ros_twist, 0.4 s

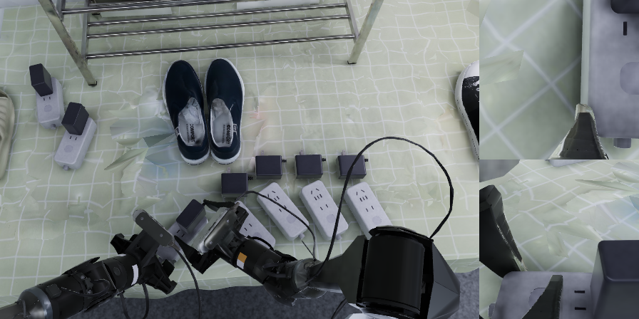R 204 68 59, 61 69 -40, 75 -66 0, 84. L 151 139 31, 32 -31 -90, -69 -72 0, 50. Camera -3 -6 854, 39 -2 -92, -7 -100 0

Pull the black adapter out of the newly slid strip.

right_twist: {linear: {x: 0.009, y: -0.002, z: 0.000}, angular: {x: 0.02, y: 0.00, z: -0.01}}
right_gripper: {position: 0.028}
left_twist: {linear: {x: 0.000, y: 0.001, z: 0.000}, angular: {x: 0.00, y: 0.01, z: 0.01}}
left_gripper: {position: 0.040}
